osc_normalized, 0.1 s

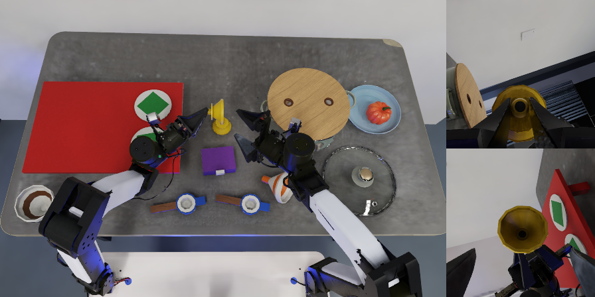R 367 -69 264, 68 71 -19, -27 0 -96, 88. L 410 19 249, 61 -76 21, -32 0 95, 15. Camera -1 -3 993, 38 -3 -92, -1 -100 3

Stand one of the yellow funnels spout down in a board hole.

[0.047, 0.048, -0.017, 0.000, 0.000, 0.000, -1.00, 0.000, 0.000, 0.000, 0.000, 0.000, 0.000, 1.00]
